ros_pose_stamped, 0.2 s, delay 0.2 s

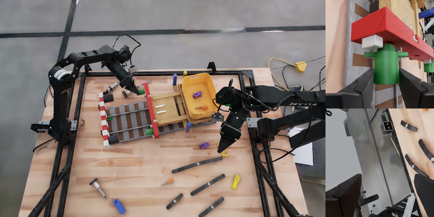R -115 -208 255, -74 44 -50, 42 -27 -87, 57. L 209 122 94, -57 -63 -53, -61 -12 79, 25. Camera -315 -10 1017, 43 1 -90, -1 -100 -1
right_pose: {position: {x: -0.1151, y: -0.2079, z: 0.2545}, orientation: {x: -0.756, y: -0.423, z: 0.250, w: 0.432}}
right_gripper: {position: 0.0572}
left_pose: {position: {x: 0.2091, y: 0.1220, z: 0.0940}, orientation: {x: 0.743, y: -0.462, z: -0.084, w: 0.477}}
left_gripper: {position: 0.0253}

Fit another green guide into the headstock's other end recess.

right_pose: {position: {x: -0.1153, y: -0.2077, z: 0.2547}, orientation: {x: -0.756, y: -0.423, z: 0.250, w: 0.433}}
right_gripper: {position: 0.0583}
left_pose: {position: {x: 0.2092, y: 0.1154, z: 0.0937}, orientation: {x: 0.743, y: -0.462, z: -0.086, w: 0.477}}
left_gripper: {position: 0.0000}
